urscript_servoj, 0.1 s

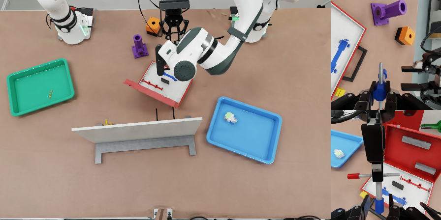R joints 120 18 -39 -116 -46 130 111, 215 68 221, 71 4 -71, 6 -100 0, 36. L joints -36 24 -9 -100 -27 91 50, 276 77 211, -70 -3 -72, -72 -4 70, 21. Camera 850 35 1043, -33 -1 -94, 0 100 -1
servoj([2.0871, 0.3117, -0.6875, -2.0323, -0.8085, 2.2746, 1.9382]) # right
rq_move(154) # right
servoj([-0.6366, 0.4219, -0.1582, -1.7422, -0.4676, 1.5929, 0.8650]) # left
rq_move(195) # left

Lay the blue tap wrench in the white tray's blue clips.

servoj([2.0996, 0.2991, -0.6930, -2.0560, -0.8189, 2.2792, 1.9448]) # right
rq_move(153) # right
servoj([-0.6410, 0.4638, -0.1591, -1.7031, -0.4852, 1.5909, 0.8475]) # left
rq_move(254) # left
